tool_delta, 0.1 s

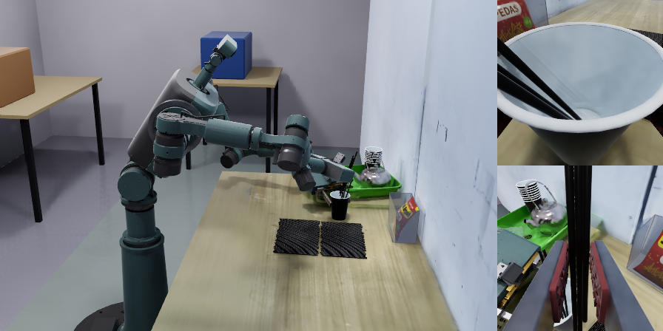R 338 679 1804, 68 35 64, 66 10 -75, 12. L 326 816 1865, 34 34 -87, -93 1 -36, 67. Base. Camera 881, 0 34 94, 100 0 0

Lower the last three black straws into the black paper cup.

R514471517509506491497 L500500500500500500499 B500500500
